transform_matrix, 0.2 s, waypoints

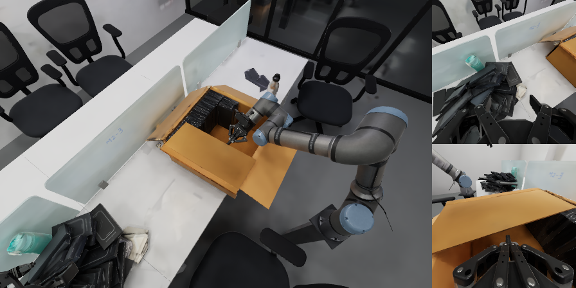R 594 -207 196, -11 81 -58, 99 14 0, 0. L 369 531 423, 48 -1 -88, -1 -100 0, 88. Camera 172 115 1107, 43 -25 -87, -50 -87 0
right matrix: -0.083 0.991 -0.110 0.594 0.570 0.137 0.810 -0.207 0.817 0.004 -0.576 0.196; gripper: 0.000
left matrix: 0.876 -0.012 0.482 0.369 -0.008 -1.000 -0.010 0.531 0.482 0.005 -0.876 0.423; gripper: 0.088

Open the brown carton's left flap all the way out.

right matrix: -0.074 0.991 -0.116 0.591 0.571 0.137 0.809 -0.186 0.818 -0.006 -0.576 0.188
